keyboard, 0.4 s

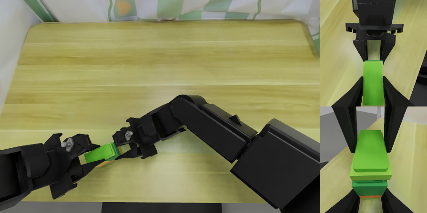R -119 449 30, -82 42 -38, -42 0 91, 31. L -147 384 18, 53 81 26, 44 0 -90, 31. Camera 473, -1 95 33, 100 1 0

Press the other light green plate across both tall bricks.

R> x13 L> d1 f8 s7 k1 j1 x13
